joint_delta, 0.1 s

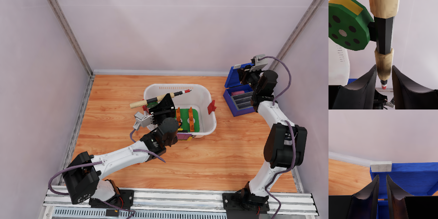R joints -7 109 79 26 -22 -1, 583 -309 240, 96 27 -7, 27 -96 -1, 10. L joints -56 84 57 24 -70 -94, 354 59 312, 97 26 -3, 2 2 100, 23. Camera -89 48 970, 51 3 -86, 3 -100 -1

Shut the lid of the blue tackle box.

R501501499497501499497 L500500500500500500477
